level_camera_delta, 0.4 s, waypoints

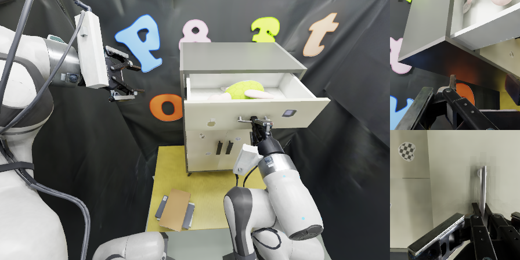R 219 366 393, -5 -2 100, -2 -100 -2, 9. L -173 234 433, 56 51 65, 14 72 -68, 66. Camera 1309, 1 73 68, 100 -1 0

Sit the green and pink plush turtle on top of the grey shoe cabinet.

R502498491501499502491 L500500500500500500499
